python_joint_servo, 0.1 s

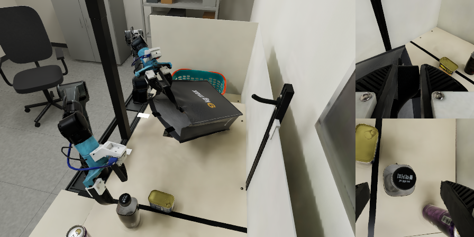R joints -56 56 -55 19 64 -67, 197 -444 205, 49 -24 -84, 5 -95 30, 91. L joints -63 72 -74 30 35 -31, 252 -46 347, 64 -65 -40, -71 -70 0, 26. Camera 464 -750 825, -16 73 -67, 98 22 0
right.servo_j([-0.969, 0.975, -0.952, 0.323, 1.120, -1.170])
right.gripper.move(0.091)
left.servo_j([-1.105, 1.261, -1.295, 0.515, 0.610, -0.546])
left.gripper.move(0.026)

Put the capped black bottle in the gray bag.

right.servo_j([-0.961, 1.144, -0.958, 0.322, 1.117, -1.270])
right.gripper.move(0.092)
left.gripper.move(0.000)
